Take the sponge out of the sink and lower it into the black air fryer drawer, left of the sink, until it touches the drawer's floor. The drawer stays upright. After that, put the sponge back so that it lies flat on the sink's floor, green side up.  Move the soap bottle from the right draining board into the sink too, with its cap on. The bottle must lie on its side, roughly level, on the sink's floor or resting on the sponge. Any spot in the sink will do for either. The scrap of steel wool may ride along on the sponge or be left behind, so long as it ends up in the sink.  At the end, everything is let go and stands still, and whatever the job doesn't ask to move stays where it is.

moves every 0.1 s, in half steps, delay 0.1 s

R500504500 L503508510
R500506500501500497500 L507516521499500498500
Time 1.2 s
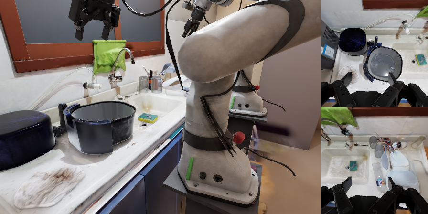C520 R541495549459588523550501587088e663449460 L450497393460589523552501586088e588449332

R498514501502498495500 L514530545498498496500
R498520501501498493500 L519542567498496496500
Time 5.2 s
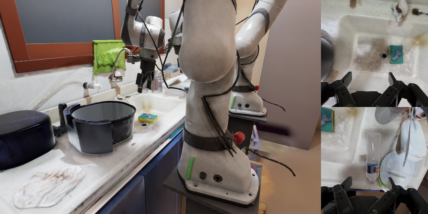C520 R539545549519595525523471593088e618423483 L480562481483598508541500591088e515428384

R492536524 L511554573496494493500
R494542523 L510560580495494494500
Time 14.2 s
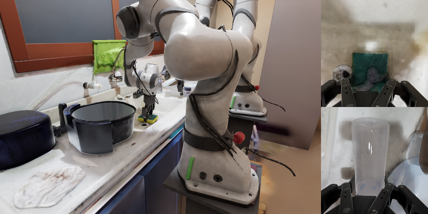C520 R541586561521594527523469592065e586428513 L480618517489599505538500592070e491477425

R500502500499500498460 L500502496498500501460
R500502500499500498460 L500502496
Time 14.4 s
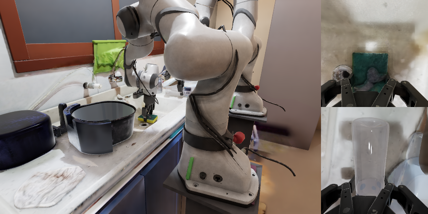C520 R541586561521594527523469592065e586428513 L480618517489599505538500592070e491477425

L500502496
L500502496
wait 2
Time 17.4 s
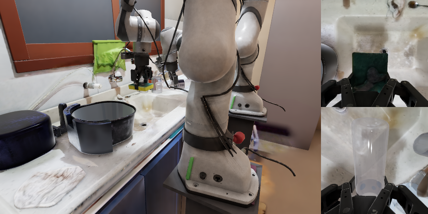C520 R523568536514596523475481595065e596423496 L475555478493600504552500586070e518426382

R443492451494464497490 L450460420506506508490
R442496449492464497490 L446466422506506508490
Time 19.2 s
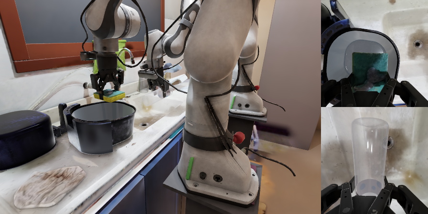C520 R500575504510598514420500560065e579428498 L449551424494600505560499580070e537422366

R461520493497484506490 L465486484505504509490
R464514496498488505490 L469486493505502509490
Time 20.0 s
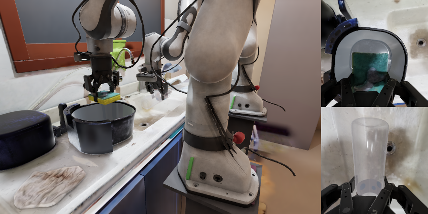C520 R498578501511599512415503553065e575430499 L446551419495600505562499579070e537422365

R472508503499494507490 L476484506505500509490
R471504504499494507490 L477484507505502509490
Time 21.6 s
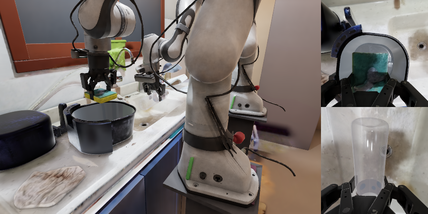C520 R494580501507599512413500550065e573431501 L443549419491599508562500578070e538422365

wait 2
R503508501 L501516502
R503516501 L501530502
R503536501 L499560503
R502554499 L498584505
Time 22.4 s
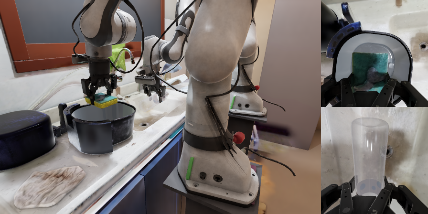C520 R494583501507599513413500549065e571433502 L443556419490599508562499579070e533422367

R497584499 L495604507
R494590497 L494606510
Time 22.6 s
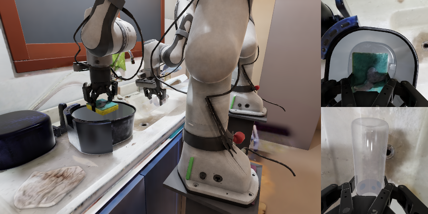C520 R495588502507599512413500549065e567435503 L443563419491599509562499578070e527422368

R491568496 L496580509
R488570495 L497576513
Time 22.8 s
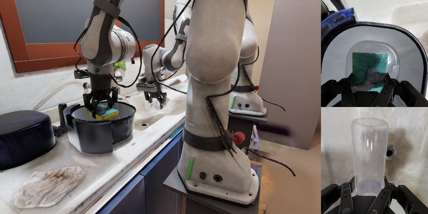C520 R496594502508599512413501549065e564438505 L443570418491599508563500578070e520424370

R487570497 L496570513
R488558499 L495554512
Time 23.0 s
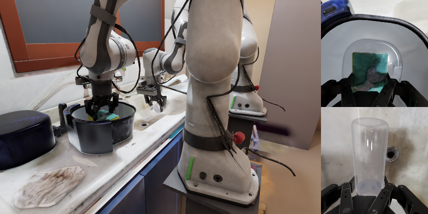C520 R496598501508599511413501549065e560440506 L443575419491599508563500578070e514425372

R491554500 L494552510
R489550501 L492550511
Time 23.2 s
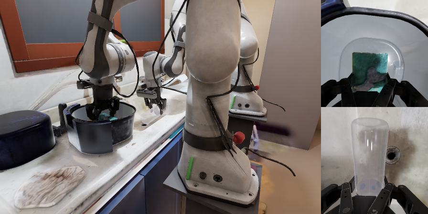C520 R495602501508599511413501549065e558443506 L443579419491599508563500578070e510426372

R489538501 L492540511
R490538503 L493538513
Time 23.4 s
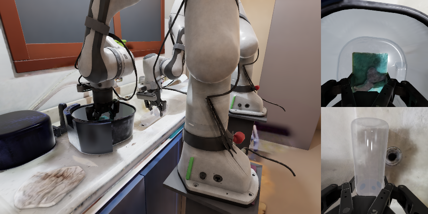C520 R495605501508599511413501550065e556444506 L443582418491599508563500578070e507427373

R492536502 L495536516
R492534502 L497530515
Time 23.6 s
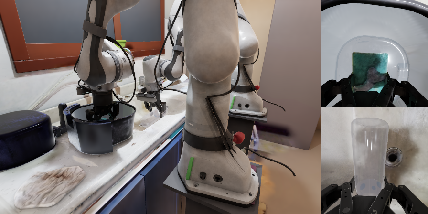C520 R495607501508599511413501550065e554446507 L443584418491599508563500578070e504428374

R494532501 L497530515
R494528501 L498528514
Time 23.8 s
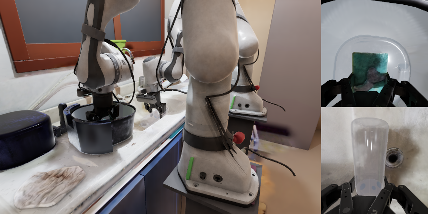C520 R495608501508599511413501550065e553447507 L443586418491599508563499578070e502429374

R495526503 L497526513
R495524503 L497526513
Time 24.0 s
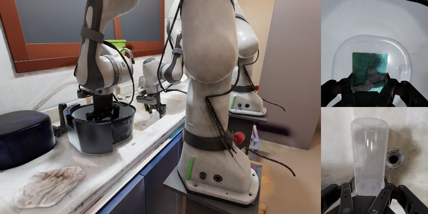C520 R495610501508599511413502550065e552448507 L443587418491599508563499578070e501430375

R495524503 L497526513
R495522503 L497522513
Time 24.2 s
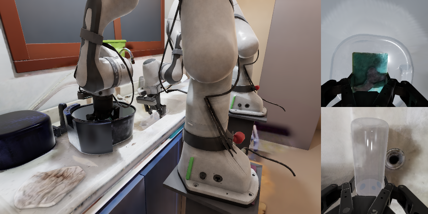C520 R495611501508599511413502550065e551449507 L443589418491599508562499578070e500431375

R495518503 L498518514
R495514503 L498514514
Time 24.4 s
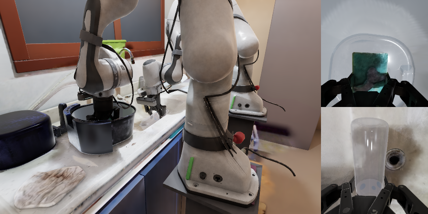C520 R495612501508599511413502550065e551449507 L443589418491599508562500578070e499431376

R496512505 L498514514
R496510505 L498512514
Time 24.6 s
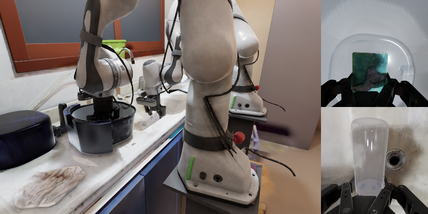C520 R495612501508599511413501550065e551450507 L442590418491599508562500578070e499431376

R496510502 L498512514
R496508502 L497512513
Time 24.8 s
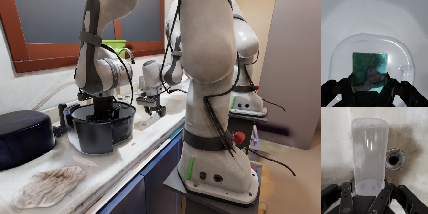C520 R495612501508599512413501550065e550450506 L442590419491599508562500578070e499431376

R498504501 L501512511
L503510505
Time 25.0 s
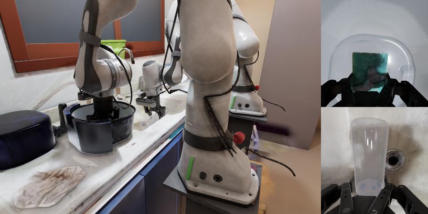C520 R494613501507599512414500550065e550450505 L442590419490599508562500578070e498432377

L504510503
R503502501 L506510499
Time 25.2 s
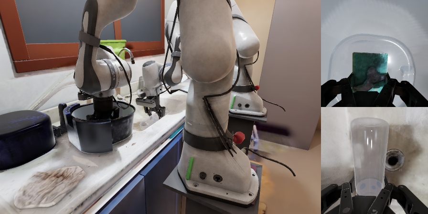C520 R494613501507599512414500550065e550450505 L441590420490599508562500578070e498432377

L506510499
L505510497
L507510496
L507510496
L507510496
L507510496
L507510496
R503502501500500500516 L507510496
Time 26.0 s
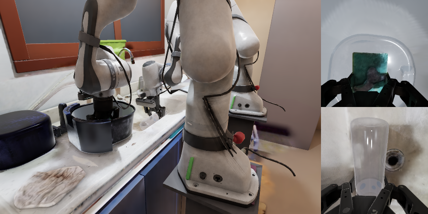C520 R494613501507599512414500550065e549451505 L441590420490599508562500578070e498432377

R503502501500500500516 L507510496
R503502501500500500516 L507510496
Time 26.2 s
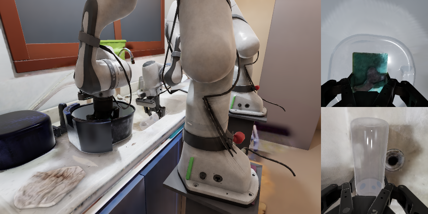C520 R494613501507599512414500550067e549451505 L441590420490599508562500578070e498432377

R502500499500500500511 L507508496
R496494497 L507508496
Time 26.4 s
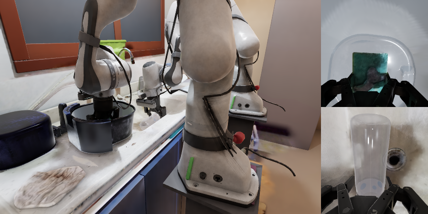C520 R495614501508599512414501550080e549451505 L441590420490599508562500578070e498432377

R492492497 L507508496
R493492499 L507508496
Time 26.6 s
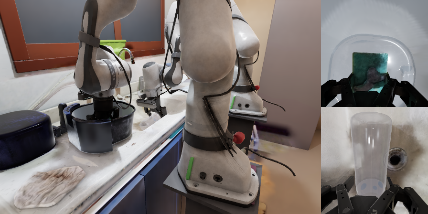C520 R495614501508599512414501550081e549451505 L441590420490599508562500578070e498432377

R495492498 L507510496
R497492499 L507510496
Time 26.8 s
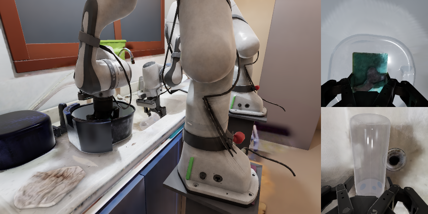C520 R494614501508599512414501550081e549451505 L441590420490599508562500578070e498432377

R499494498 L507510496
R502494499 L507508496
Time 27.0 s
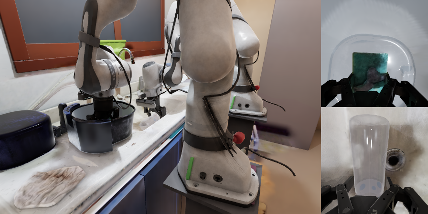C520 R494614501508599512414500550081e549451505 L441590420490599508562500578070e498432377

R502494499 L507508496
R504482498 L507496496
R504470500 L507482496
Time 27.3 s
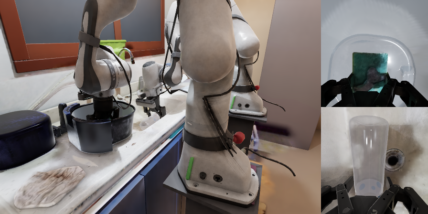C520 R494614501507599512414500550081e549451505 L441590420490599508562500578070e498432377

R508436503 L507444496
R514406506 L507406496
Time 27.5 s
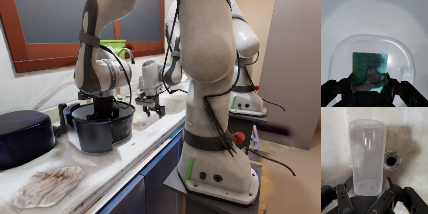C520 R492612501506599512413499550081e550450505 L441590421490599508562500578070e498432377

R523372510 L509364491
R531350516 L509332482
